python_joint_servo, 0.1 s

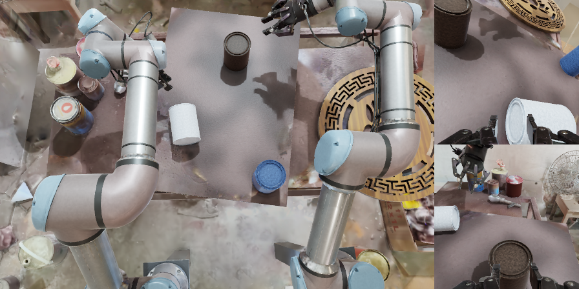R joints 82 -37 33 -77 -42 80, 840 -86 266, 0 74 -67, 100 0 0, 40. L joints 88 -51 62 -82 -127 -97, 679 260 195, -27 -59 -76, -92 -8 38, 40. Camera 214 160 1171, 24 -6 -97, -7 -100 4
right.servo_j([1.435, -0.647, 0.571, -1.351, -0.733, 1.388])
right.gripper.move(0.040)
left.servo_j([1.541, -0.896, 1.075, -1.430, -2.214, -1.687])
left.gripper.move(0.040)

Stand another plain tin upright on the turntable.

left.servo_j([1.602, -0.999, 1.248, -1.297, -2.142, -1.633])
